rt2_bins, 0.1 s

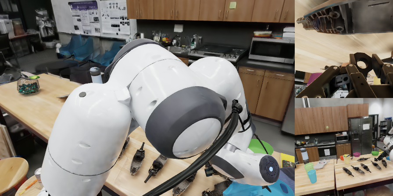R 526 -194 38, 50 50 -70, -71 71 0, 32. Camera -125 -305 676, 76 48 -43, 52 -85 -4

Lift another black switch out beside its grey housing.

0 128 128 126 128 128 128 254
